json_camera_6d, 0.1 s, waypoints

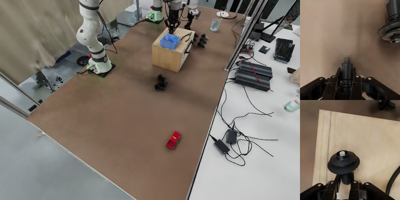R 183 -591 1162, 0 57 82, 95 24 -17, 25. L 451 -842 1590, 3 56 83, -46 74 -48, 27. Camera 858, -2 -57 -82
{"right": {"position": [0.183, -0.591, 1.162], "rotation": [0.298, -0.786, 0.542, 0.955, 0.243, -0.172], "gripper": 0.025}, "left": {"position": [0.451, -0.842, 1.590], "rotation": [0.887, 0.366, -0.284, -0.461, 0.744, -0.483], "gripper": 0.027}}

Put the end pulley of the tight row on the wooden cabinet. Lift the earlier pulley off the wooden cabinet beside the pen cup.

{"right": {"position": [0.183, -0.590, 1.162], "rotation": [0.298, -0.786, 0.542, 0.955, 0.243, -0.172], "gripper": 0.000}, "left": {"position": [0.456, -0.831, 1.583], "rotation": [0.885, 0.371, -0.281, -0.465, 0.734, -0.496], "gripper": 0.000}}
